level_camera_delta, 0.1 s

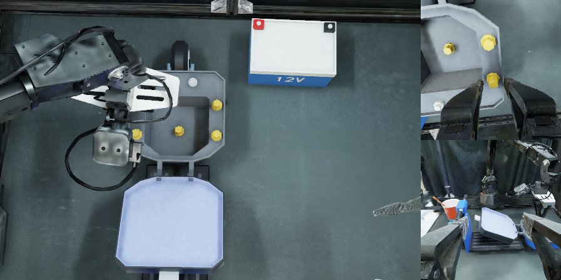R 188 575 -13, -100 -4 3, 3 -1 100, 69. L -123 777 211, -2 100 0, -100 -2 9, 25. Camera 883, -1 98 19, 100 1 0

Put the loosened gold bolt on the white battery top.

R500500500 L500498502500500499501
